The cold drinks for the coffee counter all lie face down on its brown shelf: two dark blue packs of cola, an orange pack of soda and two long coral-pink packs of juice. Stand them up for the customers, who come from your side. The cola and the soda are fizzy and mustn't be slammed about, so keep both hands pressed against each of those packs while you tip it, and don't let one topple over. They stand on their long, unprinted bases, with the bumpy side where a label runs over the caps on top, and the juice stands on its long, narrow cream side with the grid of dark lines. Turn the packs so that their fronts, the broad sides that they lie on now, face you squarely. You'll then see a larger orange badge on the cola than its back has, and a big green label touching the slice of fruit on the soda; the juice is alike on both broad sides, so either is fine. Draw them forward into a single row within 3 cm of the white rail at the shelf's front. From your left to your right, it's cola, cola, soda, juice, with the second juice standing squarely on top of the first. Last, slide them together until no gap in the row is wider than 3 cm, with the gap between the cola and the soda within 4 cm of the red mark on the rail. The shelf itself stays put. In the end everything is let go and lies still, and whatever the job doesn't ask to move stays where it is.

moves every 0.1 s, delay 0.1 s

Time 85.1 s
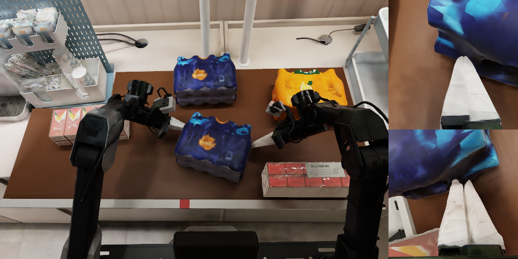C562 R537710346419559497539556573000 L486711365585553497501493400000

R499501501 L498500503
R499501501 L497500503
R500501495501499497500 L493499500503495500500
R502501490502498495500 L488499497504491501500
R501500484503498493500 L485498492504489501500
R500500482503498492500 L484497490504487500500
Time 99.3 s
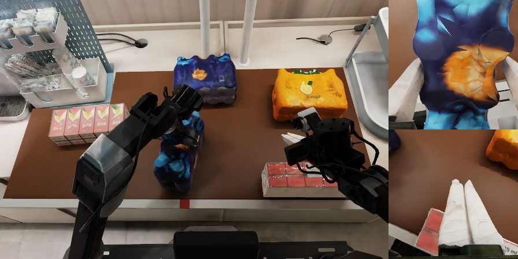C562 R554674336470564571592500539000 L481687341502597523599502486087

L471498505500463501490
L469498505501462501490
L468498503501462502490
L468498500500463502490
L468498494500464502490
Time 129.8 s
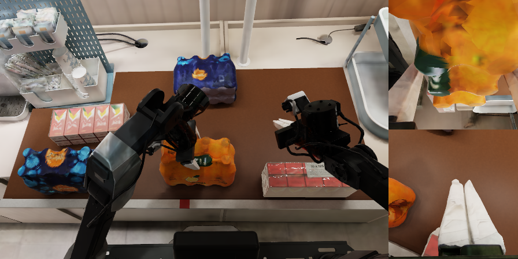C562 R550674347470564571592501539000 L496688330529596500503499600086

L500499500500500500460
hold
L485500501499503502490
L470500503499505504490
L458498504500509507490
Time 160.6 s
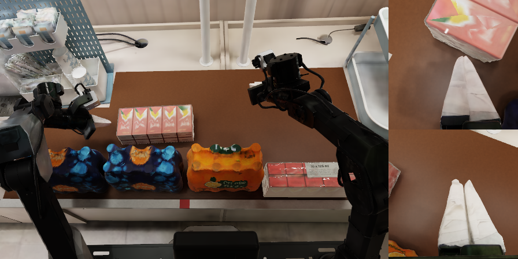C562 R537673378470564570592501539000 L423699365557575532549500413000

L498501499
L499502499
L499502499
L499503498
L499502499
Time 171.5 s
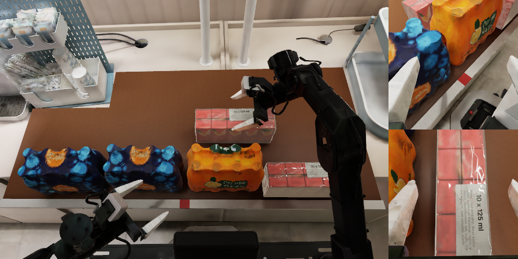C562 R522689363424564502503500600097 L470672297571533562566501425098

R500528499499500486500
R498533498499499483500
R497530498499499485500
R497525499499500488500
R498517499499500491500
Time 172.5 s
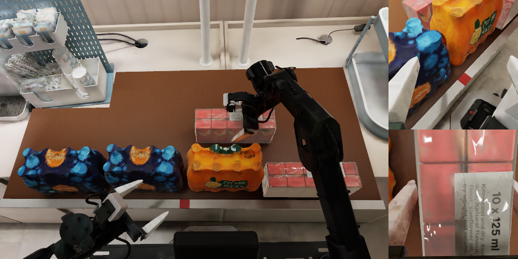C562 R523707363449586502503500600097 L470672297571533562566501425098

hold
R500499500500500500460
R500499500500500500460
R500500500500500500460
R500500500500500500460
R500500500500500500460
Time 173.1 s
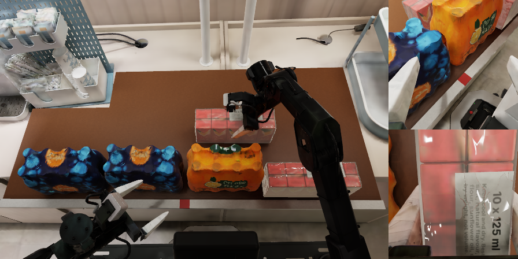C562 R523707363449586501503500600071 L470672297571533562566501425098

R500500500500500500460
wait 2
R498499501
R498498501501500501490
R502491500
R506485499501501501490
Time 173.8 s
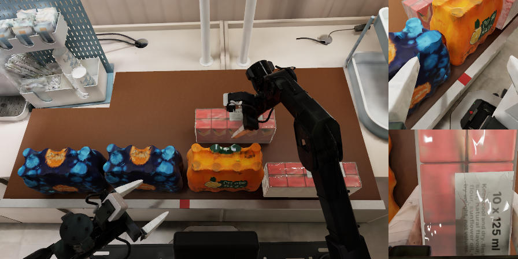C562 R523707363450586501503500600071 L470672297571533562566501425098

R519478496501503500490
R530471493501504499490
R542464493502506500490
R543458497505507502490
R541454497507506503490
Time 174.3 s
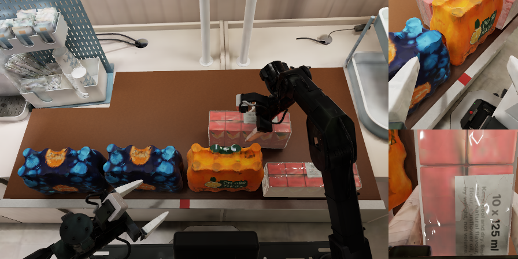C562 R536705359455589498509506599071 L470672297571533562566501425098

R539452495508505503490
R538454492507505503490
R539457490507505503490
R538457487507504503490
R537457484507504502490
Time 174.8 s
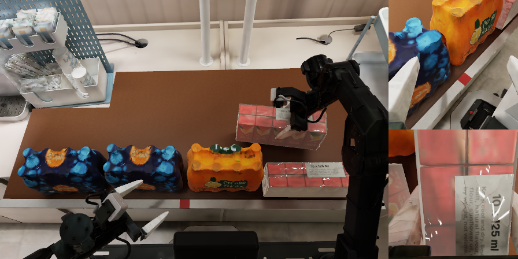C562 R557694354456590504518505598071 L470672297571533562566501425098

R534458479506503502490
R532459476506502503490
R528462470506500503490
R523465465506499504490
R512471457505497505490
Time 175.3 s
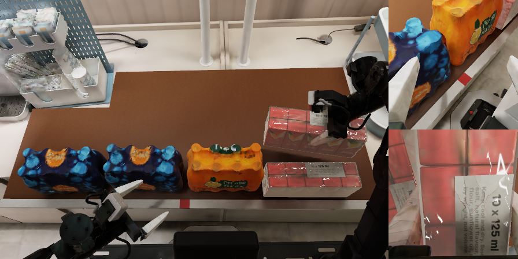C562 R575682342456590506520503598071 L470672297571533562566501425098

R504478453504495505490
R494488455503492505490
R486494459503490506490
R483498470504491505490
R484498478505492504490
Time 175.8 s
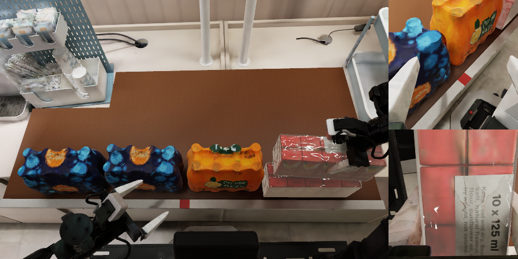C562 R577680321452588499508505600071 L470672297571533563566501425098

R489495490505495504490
R493492496503499503490
R494492499502500503490
R494492499502500503490
R495492499502500503490
R495492499502500503490
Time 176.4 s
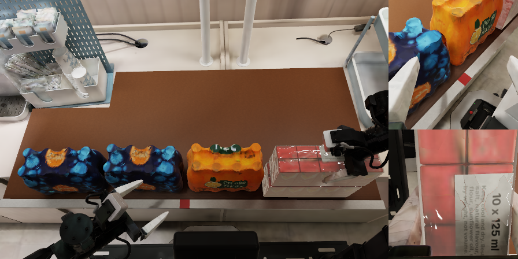C562 R575681317451587499502502600071 L470672297571533563566501425098

R496493500502500502490
R497494501
R499496501
R499498501
hold
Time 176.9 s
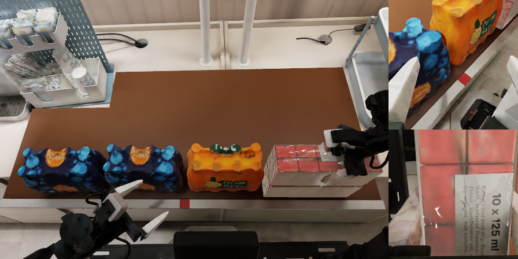C562 R574680317450586500502501600071 L470672297571533563566501425098

hold
R500503500501501500490
R501506500501502500490
R501507500
R500507500
R500505501
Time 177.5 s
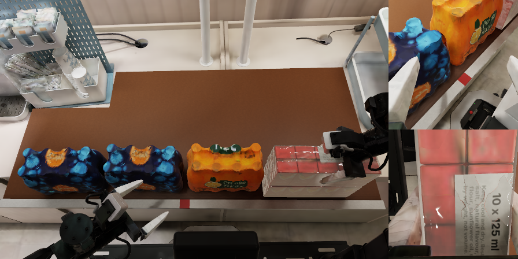C562 R573681317450586501503500600071 L470672297571533563566501425098

R500505500
R501504501
R501504501
R501504501
R500503501
R500503500
R501503500
R501503500
R501503500
R501503501
R501502501
R501502501
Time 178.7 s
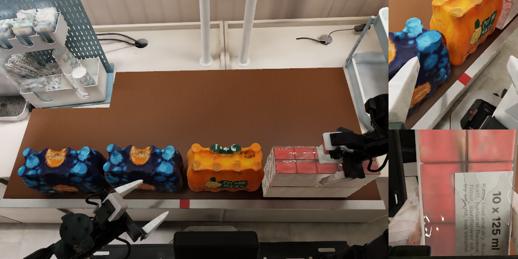C562 R573682317449586502503499600071 L470672297571533563566501425098

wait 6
R500501500499500500527
R499500501499500500527
R499500499499500500522
R499498497500500500505
R494485497501500500500
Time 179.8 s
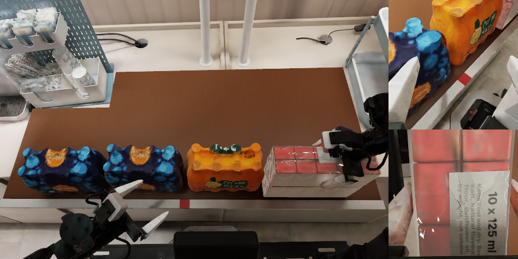C562 R573682318449586502503500600097 L470672297571533563566501425098

R490473497502500499500
R484457498510500499500
R481448498517501498500
R493456500511513496500
R506469502502524495500
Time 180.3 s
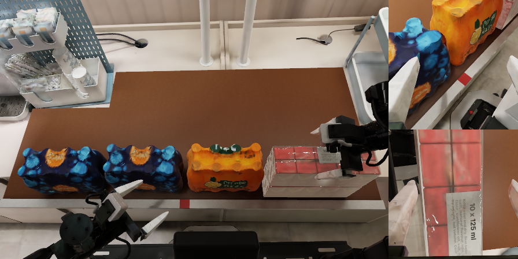C562 R567667320451585516509486599097 L470672297571533563566501425098

R519479507495536496500
R525481509492545497500
R527480510494549499500
R526479510497550500500
R526480510500549503500
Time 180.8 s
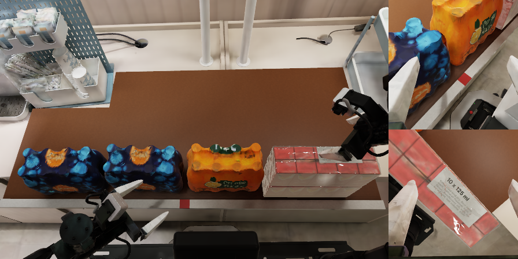C562 R578656326476590537576493565097 L470672297571533563566501425098

R525481510503548505500
R521485508504540505500
R515488506505529504500
R508494501502515502500
R502498497500504500500
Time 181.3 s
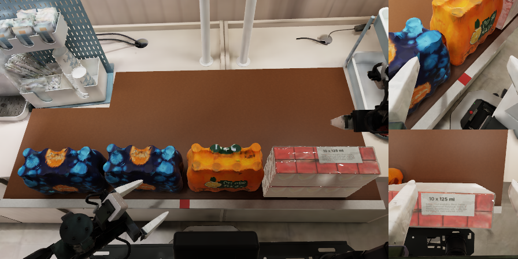C562 R588649332499587550600501500097 L470672297571533563566501425098

R501500496
R501500495
R501500495
R501500495
R501500496
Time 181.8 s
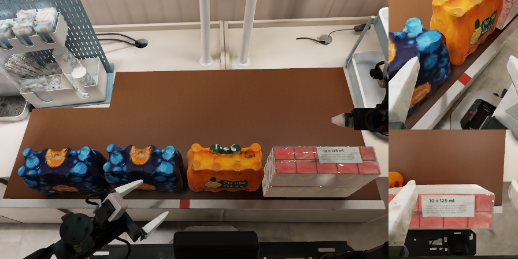C562 R589649332500586550600501498097 L470672297571533563566501425098

R500500497
hold
hold
hold
hold
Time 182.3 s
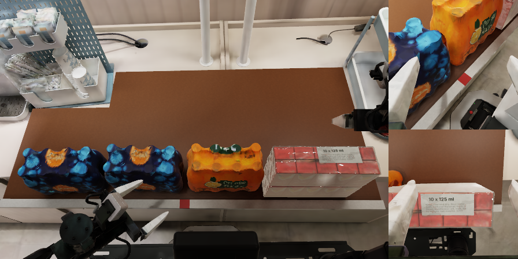C562 R589649331500587550600501498097 L470672297571533563566501425098

hold
hold
hold
hold
hold
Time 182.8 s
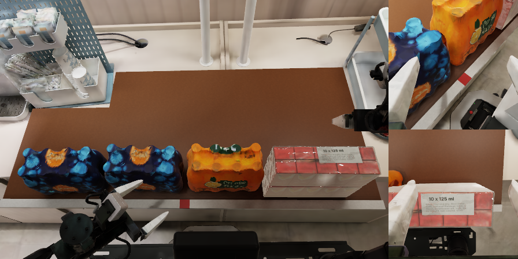C562 R589649331500587550600501498097 L470672297571533563566501425098

hold
hold
hold
hold
hold
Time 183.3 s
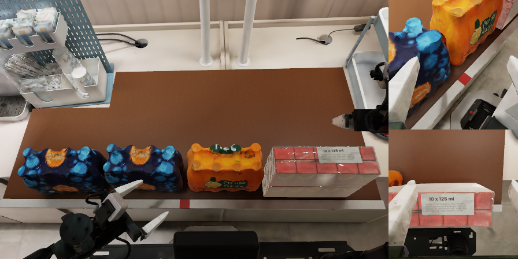C562 R589649331501587550600501498097 L470672297571533563566501425098

done
